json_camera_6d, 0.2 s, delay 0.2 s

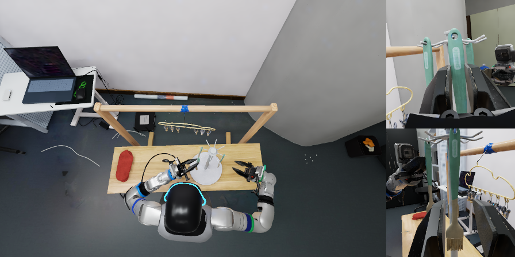R 197 171 830, -89 -44 -9, 38 -85 35, 29. L 12 146 785, 85 -48 -20, 41 85 -32, 15. Camera 1161, 1 -37 -93
{"right": {"position": [0.197, 0.171, 0.830], "rotation": [0.234, -0.280, -0.931, 0.383, -0.854, 0.353], "gripper": 0.029}, "left": {"position": [0.012, 0.146, 0.785], "rotation": [-0.331, -0.194, -0.923, 0.405, 0.855, -0.325], "gripper": 0.015}}

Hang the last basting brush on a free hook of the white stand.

{"right": {"position": [0.197, 0.171, 0.830], "rotation": [0.233, -0.280, -0.931, 0.383, -0.854, 0.353], "gripper": 0.029}, "left": {"position": [0.020, 0.142, 0.787], "rotation": [-0.333, -0.204, -0.921, 0.403, 0.852, -0.334], "gripper": 0.000}}
